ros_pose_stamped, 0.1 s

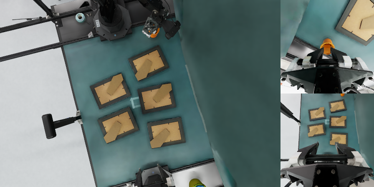R 2 -268 284, 0 60 -80, 100 -1 0, 65. L 208 353 71, 3 -2 -100, -81 -58 -2, 24. Camera 36 2 940, 1 4 -100, 97 -26 0
right_pose: {position: {x: 0.0023, y: -0.2676, z: 0.2840}, orientation: {x: -0.674, y: -0.666, z: -0.225, w: 0.225}}
right_gripper: {position: 0.0652}
left_pose: {position: {x: 0.2084, y: 0.3527, z: 0.0709}, orientation: {x: -0.889, y: 0.458, z: -0.019, w: 0.001}}
left_gripper: {position: 0.0235}

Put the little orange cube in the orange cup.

right_pose: {position: {x: 0.0023, y: -0.2676, z: 0.2840}, orientation: {x: -0.674, y: -0.667, z: -0.225, w: 0.225}}
left_pose: {position: {x: 0.2070, y: 0.3520, z: 0.0666}, orientation: {x: -0.889, y: 0.458, z: -0.018, w: 0.001}}
left_gripper: {position: 0.0000}
